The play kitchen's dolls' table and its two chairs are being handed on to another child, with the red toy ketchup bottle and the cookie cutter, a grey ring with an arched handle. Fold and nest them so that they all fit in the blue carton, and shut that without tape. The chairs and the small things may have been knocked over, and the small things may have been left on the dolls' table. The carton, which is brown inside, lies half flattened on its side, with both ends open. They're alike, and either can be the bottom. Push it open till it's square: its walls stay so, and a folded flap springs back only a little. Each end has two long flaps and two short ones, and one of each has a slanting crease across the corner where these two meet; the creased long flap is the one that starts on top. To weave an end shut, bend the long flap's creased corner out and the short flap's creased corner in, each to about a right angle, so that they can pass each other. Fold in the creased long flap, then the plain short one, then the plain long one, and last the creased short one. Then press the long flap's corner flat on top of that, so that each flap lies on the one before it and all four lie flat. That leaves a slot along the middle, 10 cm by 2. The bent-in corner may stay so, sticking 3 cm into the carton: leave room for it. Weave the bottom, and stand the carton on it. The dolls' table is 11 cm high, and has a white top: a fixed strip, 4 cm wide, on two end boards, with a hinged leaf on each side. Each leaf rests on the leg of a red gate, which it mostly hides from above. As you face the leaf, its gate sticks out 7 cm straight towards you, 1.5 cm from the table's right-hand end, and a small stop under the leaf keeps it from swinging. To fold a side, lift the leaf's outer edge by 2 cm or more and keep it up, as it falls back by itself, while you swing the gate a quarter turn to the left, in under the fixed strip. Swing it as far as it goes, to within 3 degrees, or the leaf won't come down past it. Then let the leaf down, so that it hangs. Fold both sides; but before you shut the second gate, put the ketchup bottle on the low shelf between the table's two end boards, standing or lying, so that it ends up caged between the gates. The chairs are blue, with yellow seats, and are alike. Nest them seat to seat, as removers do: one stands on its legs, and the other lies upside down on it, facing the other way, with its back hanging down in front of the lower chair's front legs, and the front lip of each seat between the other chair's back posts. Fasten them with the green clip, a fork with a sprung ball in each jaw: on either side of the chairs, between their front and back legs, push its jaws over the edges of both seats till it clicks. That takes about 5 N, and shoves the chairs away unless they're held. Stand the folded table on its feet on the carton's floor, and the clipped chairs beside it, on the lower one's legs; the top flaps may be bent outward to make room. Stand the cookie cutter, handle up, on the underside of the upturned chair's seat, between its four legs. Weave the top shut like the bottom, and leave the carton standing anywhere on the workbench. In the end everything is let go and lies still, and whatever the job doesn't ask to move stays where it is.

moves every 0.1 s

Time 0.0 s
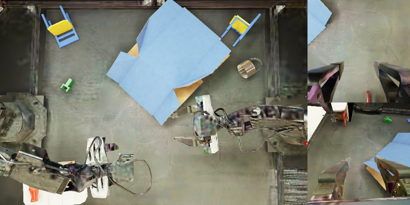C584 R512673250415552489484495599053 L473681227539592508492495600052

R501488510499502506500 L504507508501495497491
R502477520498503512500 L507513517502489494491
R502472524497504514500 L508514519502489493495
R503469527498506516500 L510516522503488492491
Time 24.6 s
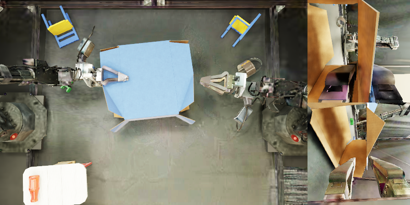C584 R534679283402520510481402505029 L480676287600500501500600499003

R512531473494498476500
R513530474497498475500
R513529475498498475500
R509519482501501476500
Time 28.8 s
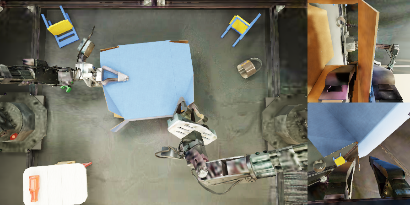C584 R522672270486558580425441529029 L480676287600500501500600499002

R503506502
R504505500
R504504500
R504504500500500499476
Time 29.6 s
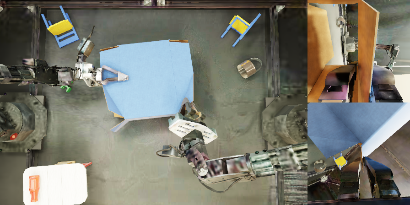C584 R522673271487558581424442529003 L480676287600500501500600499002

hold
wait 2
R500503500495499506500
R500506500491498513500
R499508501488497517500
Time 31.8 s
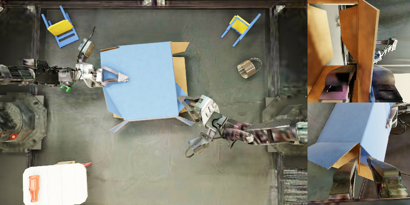C584 R518680271426552543464416539021 L480676286600500500500600499002

L499500502
L499500502
L500500503
L500500502
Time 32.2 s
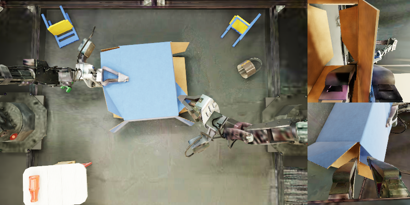C584 R518680271427552544464416540021 L480676286600500500500600499002

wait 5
R510492493
R521484486
R525483481495502501500
R523488481490504500500
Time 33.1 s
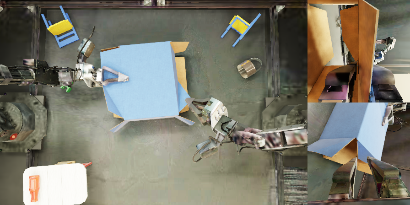C584 R524675268428553544465417543021 L480676287600500501500600499002

R517496487485507500500
R510500490482510500500
R505500491480510500500
R502498491480510501500
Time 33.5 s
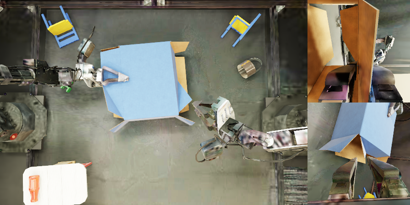C584 R528676265434563540469428562021 L480676287600500501500600499002

R501498492480511502500
R501497493480511502500
R500497492480511502500
R500496492479511502500
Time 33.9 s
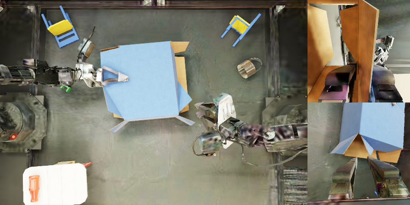C584 R530676263439572534480445581021 L480676287600500501500600499002

R500496492479511502500
R499496492480511502500
R499496492480511502505
R500496492480510502505
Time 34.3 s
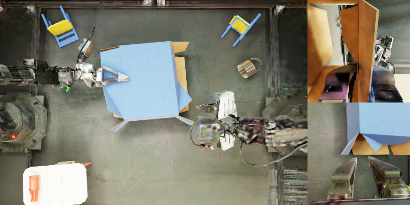C584 R531677261444579523492467594024 L480676287600500501500600499002

R499495493480511503500
R499495493480511503500
R499495492480511503500
R499495492480511503500
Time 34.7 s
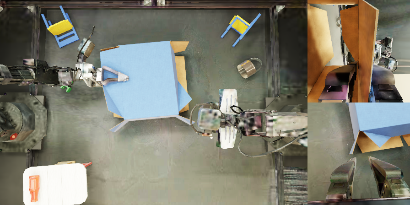C584 R532677259446584512506490599025 L480676287600500501500600499002

R498494493480511502500
R498494493480511502500
R499495493480511502500
R499495493480511503500
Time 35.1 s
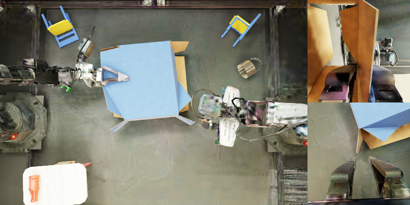C584 R533677257447585498519514597025 L480676287600500501500600499002

R498495496488507503500
R498496498495503502500
R498498498
R498498498
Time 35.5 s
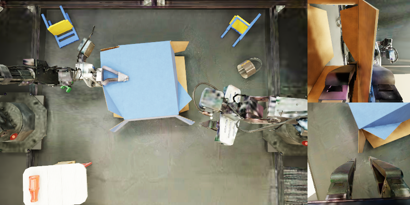C584 R533676256446584495524521595025 L480676287600500501500600499002

R498498498
R498498499
R498498499
R499498499
R499498499
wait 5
R493509499500501500500
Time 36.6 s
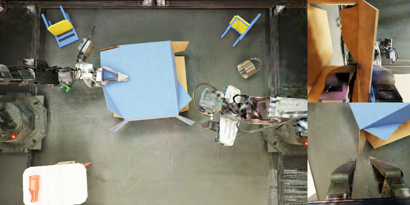C584 R532676256445584495523521595025 L480676287600500501500600499002

R486519498501502499500
R483524497501503499500
R486522497
R488518499501502499500
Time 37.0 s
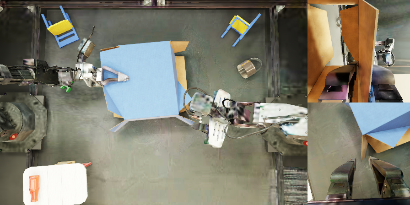C584 R527682255445584497525520595025 L480676287600500501500600499002

R494512500
R497506500
R499502500
hold
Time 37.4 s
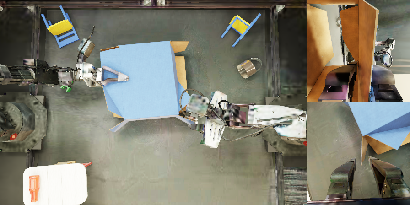C584 R526685255446584498526519595025 L480676287600500501500600499002

hold
R499501500499501500480
R499501500499501500480
R499500501500500500490
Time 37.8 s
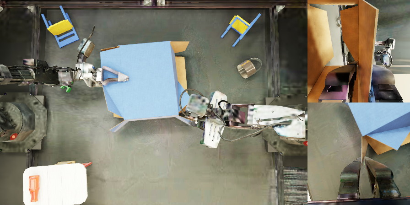C584 R526685255446584498527520594004 L480676287600500501500600499003

hold
hold
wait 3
R499500500494498505500
R499500499488494509500
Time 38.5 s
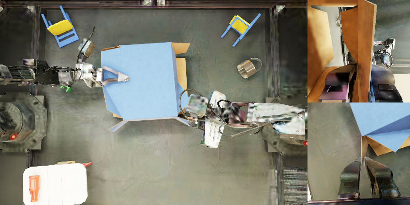C584 R525684254444583492521523595003 L480676287600500501500600499002

R499502500483495511500
R500502500480496512500
R500503498479497512500
R500503498478497512500
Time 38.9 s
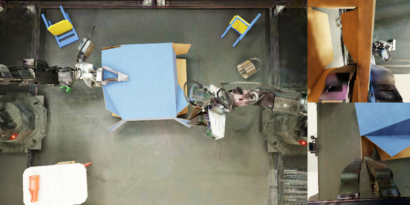C584 R524685254435570470505543590003 L480676287600500501500600499003

R500503497479497512500
R500503497480496513500
R500503497482495514500
R500503498482494514500
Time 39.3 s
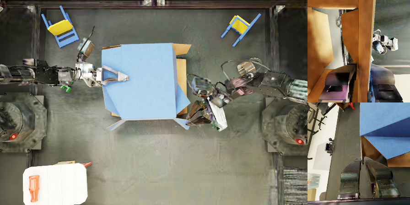C584 R523685253429550451488560579003 L480676287600500501500600499002

R500503498483494515500
R500502498484494515500
R500502498486494516500
R499503498487493516500
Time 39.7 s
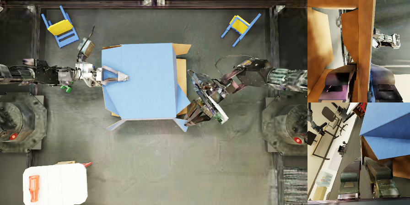C584 R522686252426526438468568566003 L480676287600500501500600499002

R499503499488492517500
R499503499488492517500
R501502499492496511500
R502501501496499505500
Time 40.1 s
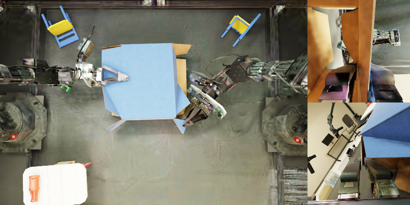C584 R520686251429506429451568554003 L480676287600500501500600499002

R503501501
R503501501
R504501501499501499519
R504501501500501499519
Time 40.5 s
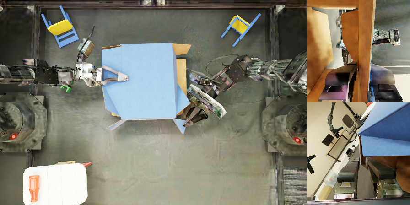C584 R520687252429506430452568555015 L480676287600500501500600499002

R503499499499501500511
R503498496
R503498496
R502498497
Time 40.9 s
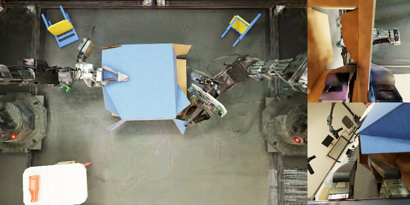C584 R521687252428505431452569555021 L480676287600500501500600499002

R501499498
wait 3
R511499509
R522498520
R518497520
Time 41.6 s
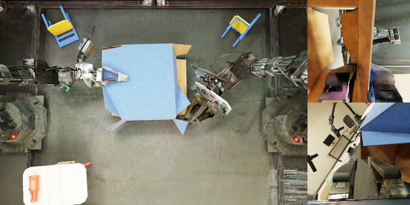C584 R525687255429505430452569554021 L480676287600500501500600499002

R522495520504500499500
R528493517507498498500
R528493518507499497500
R530492520509500496500
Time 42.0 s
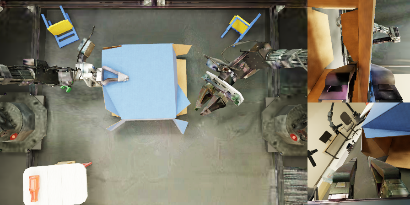C584 R534684262430511430452566558021 L480676287600500501500600499002

R532490519512498494500
R533490519513498494500
R527492527515498494500
R523494533516498493500
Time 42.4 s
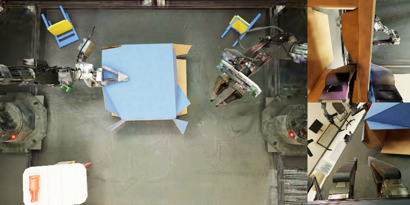C584 R545681269433527430454559566021 L480676287600500501500600499002

R515495532514499494500
R507497537514499495493
R501499542514499495493
R498499546515498494500
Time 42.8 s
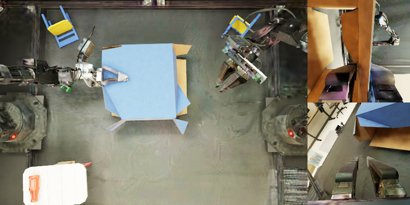C584 R547680280438542434455550574015 L480676287600500501500600499002

R497500548515499494494
R495501549515499494495
R495502550515499495500
R496501536510500496500
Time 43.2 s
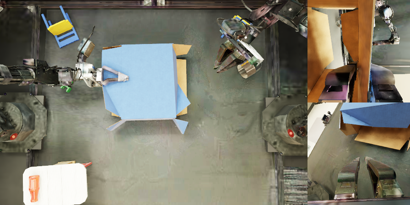C584 R546680294443556440455539580010 L480676287600500501500600499002

R495502536510501496500
R493503542512500495500
R492503547514500495500
R486506545516499495490
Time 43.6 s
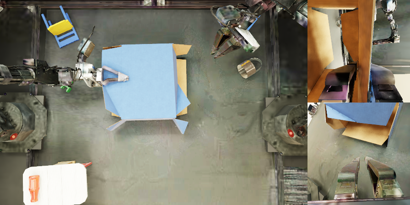C584 R544682306447567448456530585005 L480676287600500501500600499002

R481510542517499494491
R481509533514499495500
R476513528515499495500
R471517526516498495500
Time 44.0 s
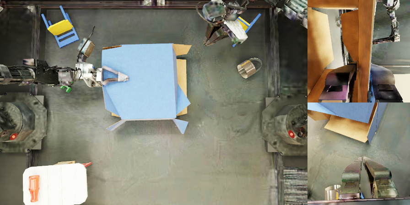C584 R538687316453579460456518588000 L480676287600500501500600499002

R470516523515498495500
R468517518514499496500
R466520516515499496500
R463521515516499496500
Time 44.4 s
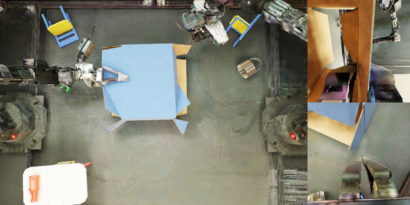C584 R528695320460587472453507588000 L480676287600500501500600499002

R472512512511499498500
R485503496506500500500
R495498482503502501500
R496495473502502501500
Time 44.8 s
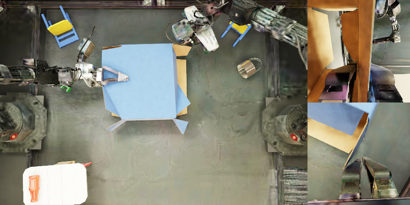C584 R525698316462590477453503588000 L480676287600500501500600499002

R492493466
R483493468
R477493470
R472493478
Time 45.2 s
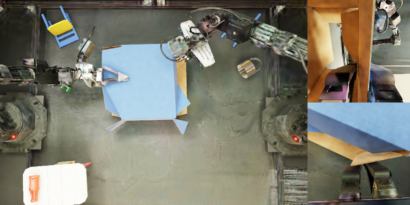C584 R521698305463590477453503588000 L480676287600500501500600499002

R471493484
R478494492
R483494498502500502500
R502494500502500503500
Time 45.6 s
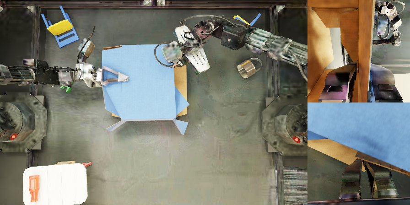C584 R518698302463590477453503588000 L480676287600500500500600499002

R517495498502501503500
R519494499501501503500
R521495496499507507500
R522496490498511511500
